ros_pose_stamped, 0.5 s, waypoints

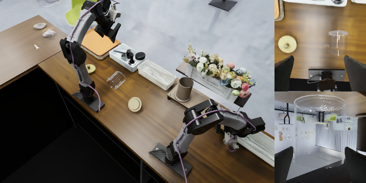R 348 -413 131, 56 46 -69, -65 76 -2, 86. L 271 356 311, 47 0 -88, 2 -100 1, 87. Camera -430 -443 1092, 49 40 -78, 63 -78 -1
right_pose: {position: {x: 0.3480, y: -0.4129, z: 0.1313}, orientation: {x: -0.319, y: 0.861, z: 0.129, w: 0.374}}
right_gripper: {position: 0.0860}
left_pose: {position: {x: 0.2713, y: 0.3561, z: 0.3113}, orientation: {x: 0.970, y: 0.009, z: 0.241, w: 0.002}}
left_gripper: {position: 0.0870}

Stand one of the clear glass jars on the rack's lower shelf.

right_pose: {position: {x: 0.3563, y: -0.4171, z: 0.1159}, orientation: {x: -0.307, y: 0.870, z: 0.126, w: 0.366}}
right_gripper: {position: 0.0455}
left_pose: {position: {x: 0.2714, y: 0.3561, z: 0.3114}, orientation: {x: 0.970, y: 0.009, z: 0.241, w: 0.002}}
